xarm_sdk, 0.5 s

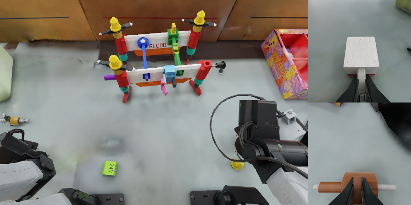R 181 -321 88, 27 -65 -71, -92 -40 1, 10. L 155 480 31, 18 86 -48, 98 -19 2, 9. Camera 80 6 553, 43 -1 -90, -3 -100 0
right.set_servo_cartesian([181.5, -321.2, 88.3, 178.9, -45.1, -65.6])
right.set_gripper_position(84)
left.set_servo_cartesian([154.7, 480.2, 31.2, 177.5, -61.6, 81.3])
left.set_gripper_position(76)

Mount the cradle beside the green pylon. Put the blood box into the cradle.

right.set_servo_cartesian([212.6, -263.1, 102.1, 197.5, -37.9, -66.4])
right.set_gripper_position(0)
left.set_servo_cartesian([165.2, 473.0, 44.9, 176.2, -57.5, 80.0])
left.set_gripper_position(0)
